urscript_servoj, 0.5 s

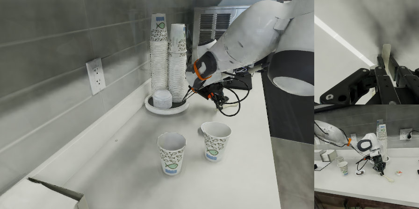R joints 33 65 -58 -92 40 128 76, 647 -216 15, -9 -32 -94, 96 -28 0, 11. Camera 222 535 475, 68 -56 -47, -65 -76 -4
servoj([0.5794, 1.1274, -1.0036, -1.6129, 0.6903, 2.2391, 1.3285])
rq_move(222)

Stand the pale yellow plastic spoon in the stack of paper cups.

servoj([0.6238, 1.0429, -1.0803, -1.6331, 0.6411, 2.1543, 1.3165])
rq_move(255)
